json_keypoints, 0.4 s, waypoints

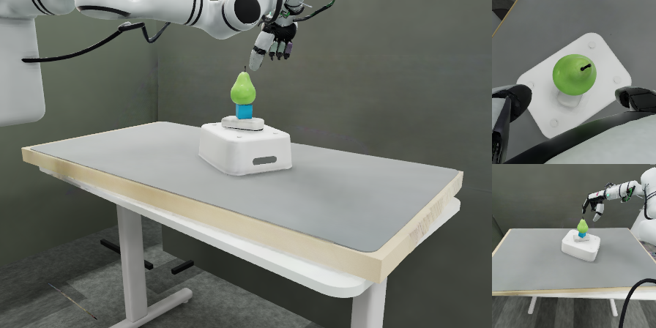R 559 -4 272, -17 51 -84, 95 32 0, 85, tips -6 13 155, -5 125 165, -17 65 85, -34 67 76, -52 69 66. Camera -564 -546 347, 85 44 -28, 46 -89 0
{"arm": {"points": [580.1, -65.5, 373.0, 509.3, -20.6, 272.3, 609.2, 12.7, 271.8], "thumb": [-5.7, 12.6, 154.9], "index": [-5.3, 125.2, 164.5], "middle": [-16.9, 64.6, 85.3], "ring": [-33.9, 67.0, 75.8], "little": [-51.8, 68.5, 66.5]}}

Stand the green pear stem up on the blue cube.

{"arm": {"points": [585.1, -83.4, 434.1, 512.4, -38.5, 333.5, 616.6, -4.0, 333.5], "thumb": [-5.8, 13.1, 155.0], "index": [-5.3, 125.1, 164.6]}}
